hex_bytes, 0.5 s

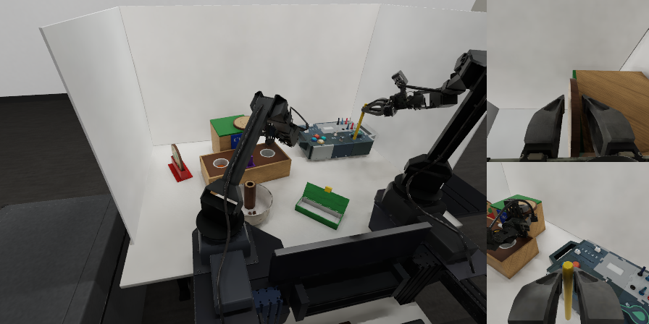R 476 377 867, -73 40 56, 61 0 79, 11. L 62 492 975, -64 1 77, 1 100 0, 24. Camera 664, 0 59 81, 100 0 0

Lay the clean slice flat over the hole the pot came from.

800800800800800800FFF89173B74180081D7D1FFF
